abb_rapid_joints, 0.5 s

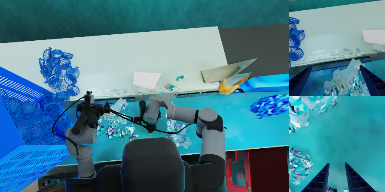R joints -65 -32 72 -88 -69 78 -102, 309 -60 30, -12 9 -99, 98 -14 -13, 34. L joints -9 10 8 -137 15 84 93, 440 225 226, 80 -12 -59, -16 -99 -2, 103. Camera 78 -14 1220, 35 -2 -94, -9 -100 -1
T_ROB_R: MoveAbsJ [-65.4,-32.2,72.4,-87.6,-69.0,78.3,-102.5], vmax, fine, tool0;
T_ROB_R: g_MoveTo 34.5;
T_ROB_L: MoveAbsJ [-8.6,9.6,7.8,-136.9,15.2,84.0,93.3], vmax, fine, tool0;
T_ROB_L: g_MoveTo 103.4;

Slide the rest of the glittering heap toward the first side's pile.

T_ROB_R: MoveAbsJ [-62.2,-27.6,68.8,-85.4,-66.5,72.9,-103.7], vmax, fine, tool0;
T_ROB_R: g_MoveTo 33.7;
